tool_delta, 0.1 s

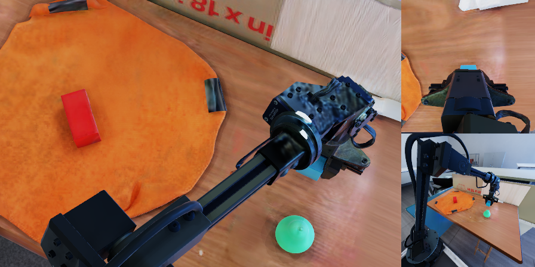R 126 699 232, -1 100 0, 88 1 -47, 26. Camera 743, 0 94 35, 100 0 0

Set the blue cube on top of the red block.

R491468486500501496486
